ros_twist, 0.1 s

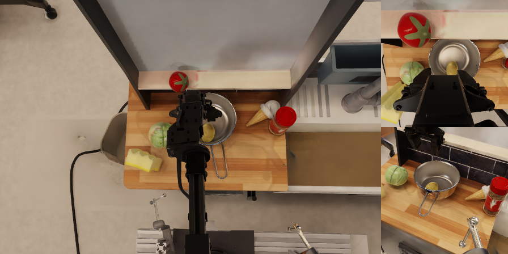R 319 38 143, 24 2 -97, 2 -100 -1, 40. Camera 149 0 785, 22 8 -97, 3 -100 -7

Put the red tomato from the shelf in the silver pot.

twist: {linear: {x: 0.021, y: 0.046, z: 0.078}, angular: {x: 0.05, y: -0.34, z: 0.00}}
gripper: {position: 0.049}
